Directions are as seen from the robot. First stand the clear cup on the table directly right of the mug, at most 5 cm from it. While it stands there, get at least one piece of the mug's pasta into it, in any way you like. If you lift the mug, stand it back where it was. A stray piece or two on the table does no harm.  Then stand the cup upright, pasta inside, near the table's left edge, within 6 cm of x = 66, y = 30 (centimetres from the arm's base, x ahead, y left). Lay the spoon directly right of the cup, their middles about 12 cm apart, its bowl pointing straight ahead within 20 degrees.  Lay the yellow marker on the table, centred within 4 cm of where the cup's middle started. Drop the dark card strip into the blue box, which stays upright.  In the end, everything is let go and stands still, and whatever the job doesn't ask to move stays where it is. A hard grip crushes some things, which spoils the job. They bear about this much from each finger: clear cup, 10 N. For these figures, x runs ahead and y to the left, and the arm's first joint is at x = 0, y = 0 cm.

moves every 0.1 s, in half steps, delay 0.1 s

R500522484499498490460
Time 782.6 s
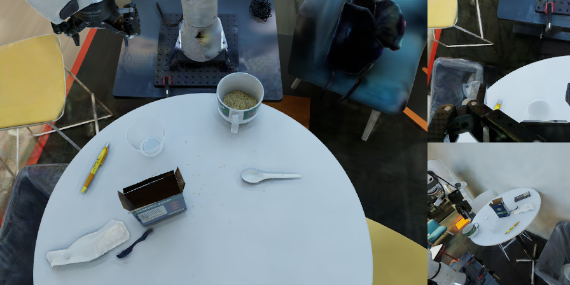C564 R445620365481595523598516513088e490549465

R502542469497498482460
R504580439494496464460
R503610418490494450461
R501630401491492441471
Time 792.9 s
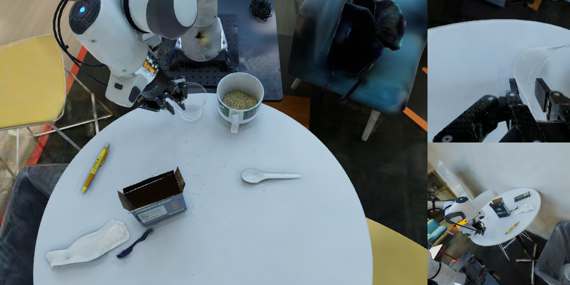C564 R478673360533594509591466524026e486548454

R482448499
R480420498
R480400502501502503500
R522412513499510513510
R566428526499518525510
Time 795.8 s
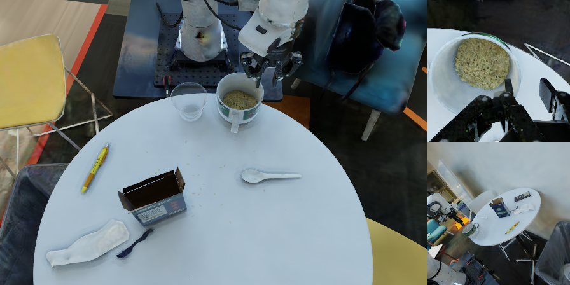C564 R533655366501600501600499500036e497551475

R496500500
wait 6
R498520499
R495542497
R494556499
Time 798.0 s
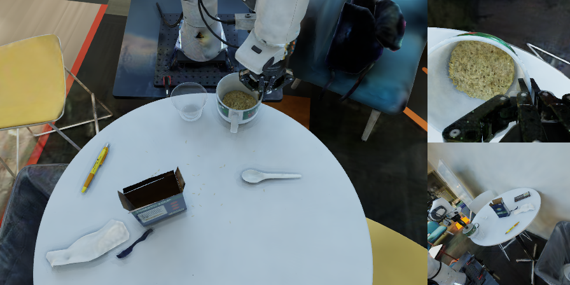C564 R532666365500600500600500499006e498550469

R498506503500500500494
R498506503
R498506503
R498506503
R498506503
R498506503
R498506503
R498506503
R498506503
R498494503
R498482503
R498474503
R498468503
R498466503
R499462506
R499466506
R499466506
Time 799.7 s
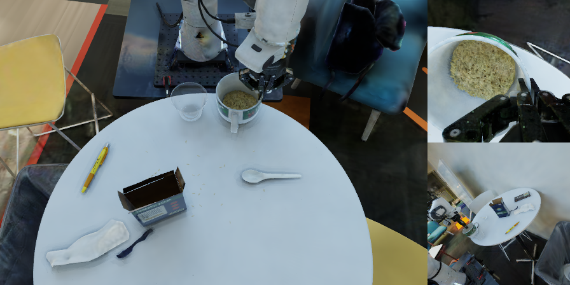C564 R532666365500600500600500499006e498550470

R500466504
R500466504
R500466504
R500466504
R501468503
R500474500
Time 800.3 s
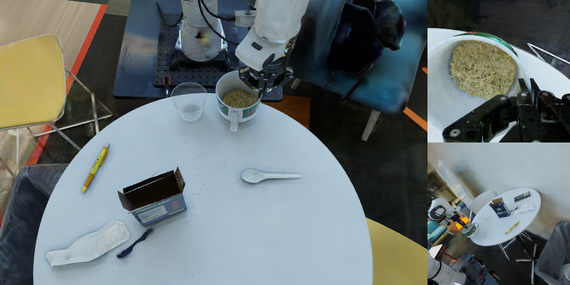C564 R532664366500600500600500499006e498550471

R500486500
hold
R502504501
R503506499
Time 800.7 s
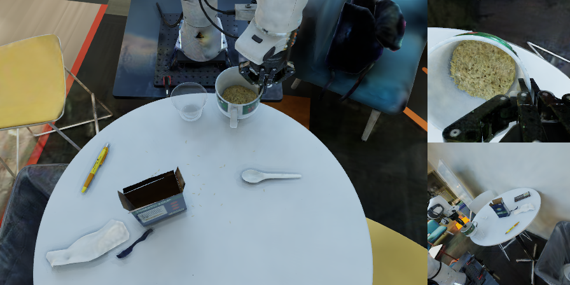C564 R531661366500600500600500499006e497551473

R504506500
R504506500
R505490499502498485494
R507474497501496471494
R502448497503496448494
R495426497502496431494
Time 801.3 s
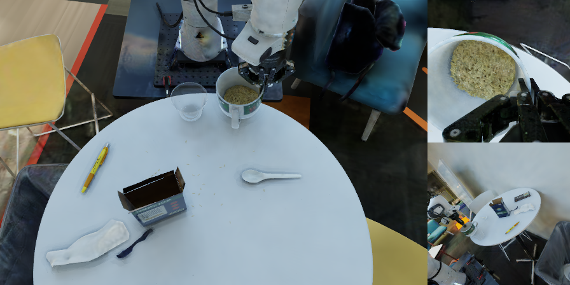C564 R532659365508600501600492500006e495551473

R481408500501498421494
R471400501499498416494
R461402502499498413494
R452406502497498412494
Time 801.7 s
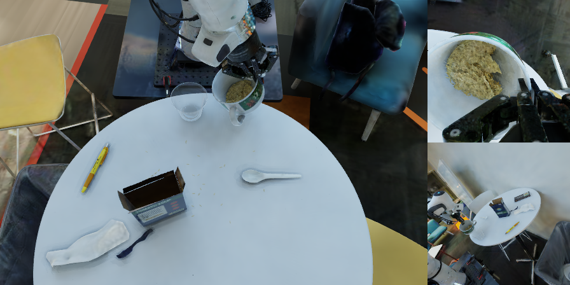C564 R528648365545589504589455500006e488552476

R441416497497498412494
R432424492497500412494
R427440486499500416494
R422454479501500421494
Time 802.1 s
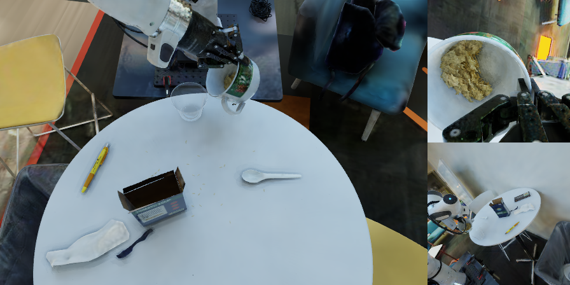C564 R518635367580560505560420501006e480552476

R432474473503500437494
R444486469503500448494
R465496469503500464494
R479500473504498474494
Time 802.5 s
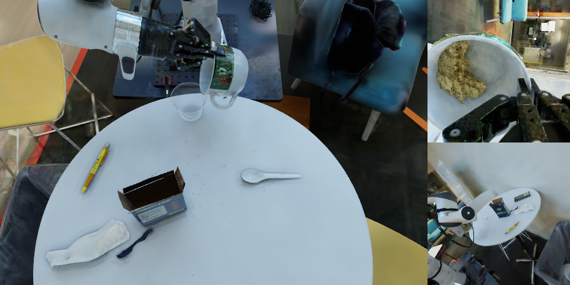C564 R507630368595530504530405502006e477550464

R488500477504498481494
R493496480505500484494
R497496482504500489494
R499496486502502492494
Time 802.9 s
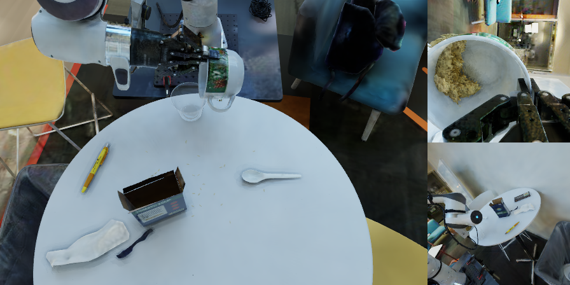C564 R504630366597522506522402502006e477549453

R503494488503502495494
R504494489
R506492490503502495494
R506494490503502495494
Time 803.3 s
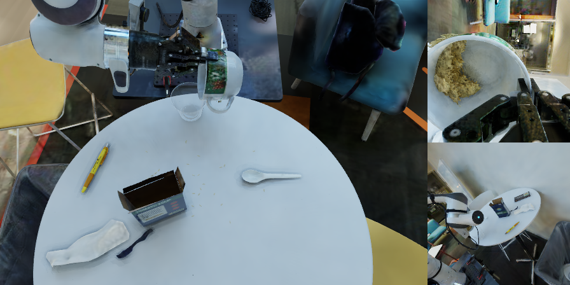C564 R503630365598521506521402502006e477549451

R505496491
R503498495
hold
hold
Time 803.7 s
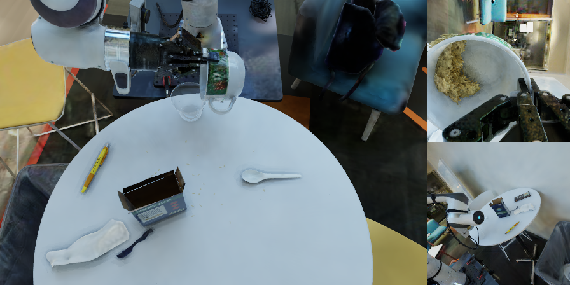C564 R504630364598519506519402501006e477549450

hold
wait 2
R488498500502500489494
R475496499502500478494
R462500498501500468494
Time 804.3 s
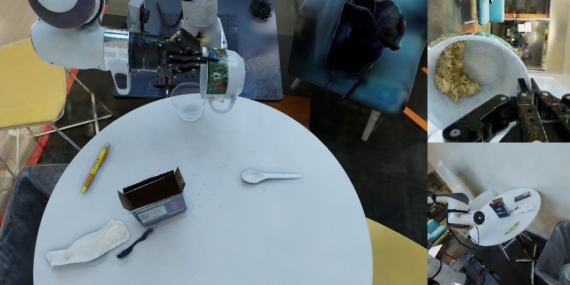C564 R504629365599516506516401500006e478550448

R453510493498500464494
R451518492499500462494
R451524489499500462494
R451528489499500462494
